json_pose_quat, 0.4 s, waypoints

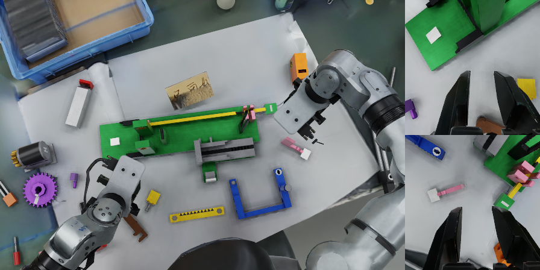R 260 -219 90, -17 27 -95, 91 42 -4, 32. L 244 134 44, 44 -27 -86, -68 -72 -12, 25. Camera 155 4 824, 17 -5 -98, -30 -95 0
{"right": {"position": [0.260, -0.219, 0.090], "rotation": [0.144, -0.535, -0.830, -0.069], "gripper": 0.032}, "left": {"position": [0.244, 0.134, 0.044], "rotation": [0.041, 0.890, -0.370, 0.263], "gripper": 0.025}}

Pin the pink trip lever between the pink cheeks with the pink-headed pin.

{"right": {"position": [0.232, -0.222, 0.084], "rotation": [0.161, -0.384, -0.907, -0.061]}, "left": {"position": [0.220, 0.278, 0.056], "rotation": [-0.049, 0.965, -0.244, 0.083], "gripper": 0.026}}
